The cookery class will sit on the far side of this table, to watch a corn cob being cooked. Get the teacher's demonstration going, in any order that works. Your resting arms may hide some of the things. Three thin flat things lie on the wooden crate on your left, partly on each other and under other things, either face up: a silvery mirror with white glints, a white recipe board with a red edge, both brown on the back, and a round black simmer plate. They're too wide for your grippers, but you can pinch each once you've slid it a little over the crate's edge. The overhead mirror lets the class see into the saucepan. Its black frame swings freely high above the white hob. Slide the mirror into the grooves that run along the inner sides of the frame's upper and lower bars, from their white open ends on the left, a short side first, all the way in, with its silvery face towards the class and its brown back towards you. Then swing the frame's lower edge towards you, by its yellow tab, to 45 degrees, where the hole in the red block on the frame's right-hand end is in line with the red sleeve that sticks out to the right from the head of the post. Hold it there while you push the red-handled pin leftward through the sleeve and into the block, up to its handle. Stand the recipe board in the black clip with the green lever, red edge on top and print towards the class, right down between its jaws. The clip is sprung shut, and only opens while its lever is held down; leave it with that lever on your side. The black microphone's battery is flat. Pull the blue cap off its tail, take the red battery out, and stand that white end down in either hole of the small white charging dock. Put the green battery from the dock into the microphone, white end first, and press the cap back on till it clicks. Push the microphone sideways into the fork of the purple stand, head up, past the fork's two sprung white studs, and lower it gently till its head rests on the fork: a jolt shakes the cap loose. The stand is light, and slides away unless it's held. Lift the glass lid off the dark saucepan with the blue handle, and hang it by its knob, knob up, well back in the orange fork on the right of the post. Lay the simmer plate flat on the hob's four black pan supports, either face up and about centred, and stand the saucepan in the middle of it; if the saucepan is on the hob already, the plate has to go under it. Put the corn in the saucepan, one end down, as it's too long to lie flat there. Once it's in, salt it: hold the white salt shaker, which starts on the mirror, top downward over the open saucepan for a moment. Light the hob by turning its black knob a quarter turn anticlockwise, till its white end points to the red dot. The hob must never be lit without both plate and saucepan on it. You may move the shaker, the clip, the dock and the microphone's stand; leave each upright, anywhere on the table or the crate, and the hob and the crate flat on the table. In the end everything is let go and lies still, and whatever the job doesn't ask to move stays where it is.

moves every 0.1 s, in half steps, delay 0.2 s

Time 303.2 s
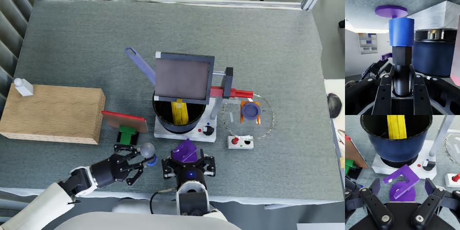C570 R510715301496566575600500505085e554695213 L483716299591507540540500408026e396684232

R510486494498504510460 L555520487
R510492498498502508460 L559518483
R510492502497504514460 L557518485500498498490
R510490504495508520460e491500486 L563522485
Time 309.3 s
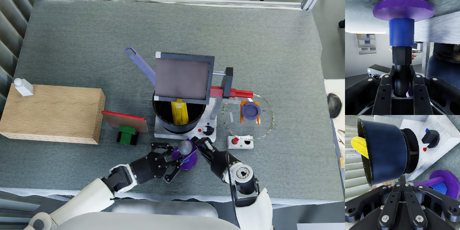C570 R515719311445550567532587462000e555694210 L510724303591506541541500409026e419692239

L500506500
L500506500
L500506500
L500506500
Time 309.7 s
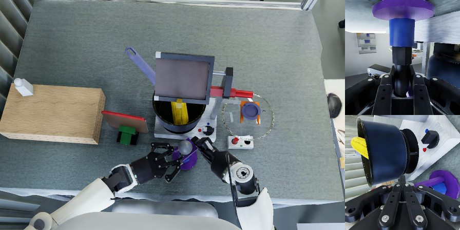C570 R515719311445550566533586462000e556694210 L511724303591505541541500409026e419692239

L498506500
L498506500
L498506500
L498506500
L498506500
L498506500
L498506500
L498506500
L498506500
L498504500
L498502500
L500502500500500504514
L500502500500500502505
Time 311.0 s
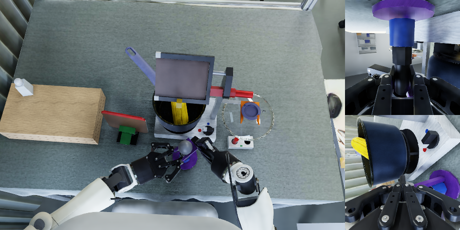C570 R515719311445550567533586462000e557694210 L511724303591505541541500409026e419692239

hold
R504500502
R504500502
R504500502
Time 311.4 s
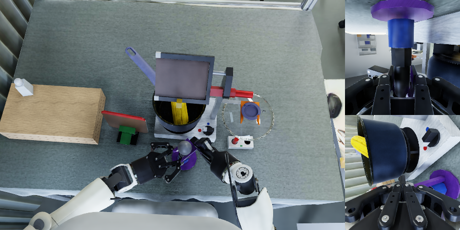C570 R514719311444550566532587462000e557694210 L511725303591506541541501409031e419692239

R504500502
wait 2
L500500500500500500509
L500500500500500500509
L500500500500500500506
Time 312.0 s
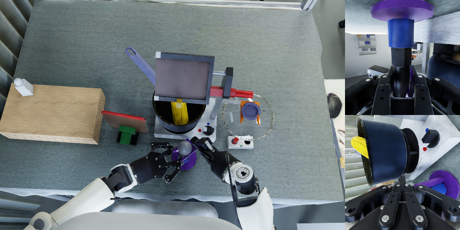C570 R515719311444550566533586462000e557694210 L511724303591506541541501409032e419692239

hold
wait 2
L484498493
L469498485
R510496498 L459500484
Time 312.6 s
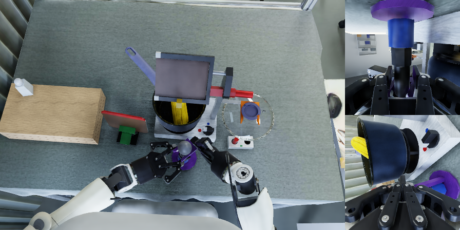C570 R515719311444550566533586462000e557694210 L510724303591506541541501409039e418692239

R520492497 L461498484
R525486487 L459496482
R525484477 L459492478
R527480469498500500540 L461486476
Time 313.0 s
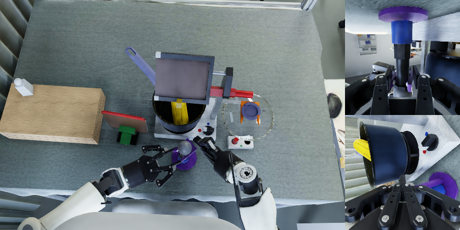C570 R517717311445550567533587462000e558694209 L503724299591506541541501409039e412691236

R527480467498500500540 L467484475
R523482469500500500531 L473486477
R513492479500500500511 L483492487
R511494483 L492498496
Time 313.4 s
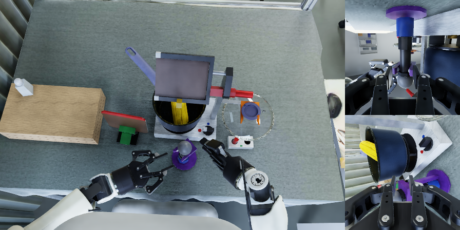C570 R522713306445550567532587462033e562692205 L497720294591506541541501409039e405689231

R511490483
R511492483
R507494486
R507494488
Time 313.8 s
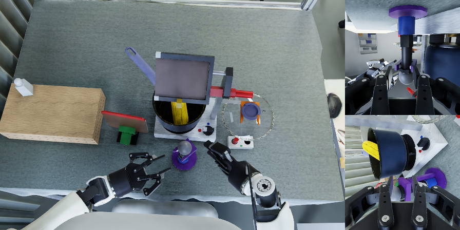C570 R525711302445550567532587462039e563691201 L495720293591506541541501409039e403688230

R507494488
R507494488
R507496488
R504498492
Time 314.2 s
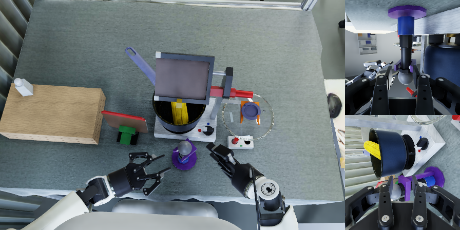C570 R527709300445550567533587462039e564690199 L495720293591506541541501409039e403688230

R500500496
hold
hold
hold
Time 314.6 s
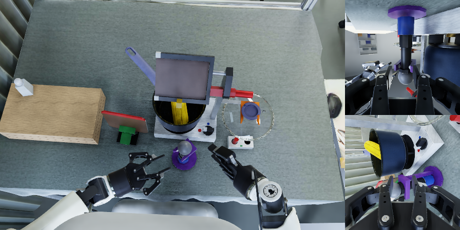C570 R528709299445550567533587462039e565690198 L495720293591506541541501409039e403688229

hold
hold
hold
hold
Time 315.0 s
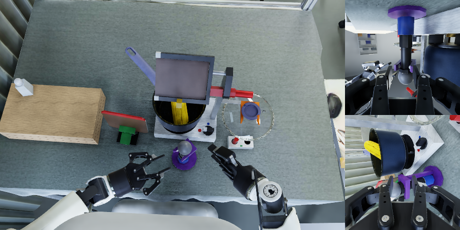C570 R527709299445550567532587462039e565690198 L495720293591506541541501409039e403688229

hold
hold
hold
hold
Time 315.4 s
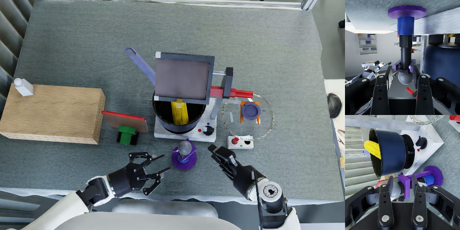C570 R527709299445550567532587462039e565690198 L495720293591506541541501409039e403688229

hold
hold
hold
hold
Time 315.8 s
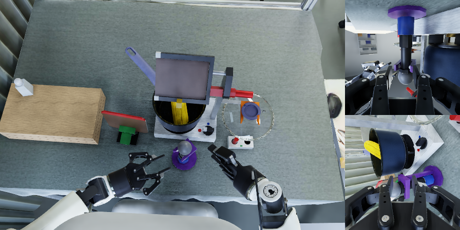C570 R527709299445550567532587462039e565690198 L495720293591506541541501409039e403688229

done
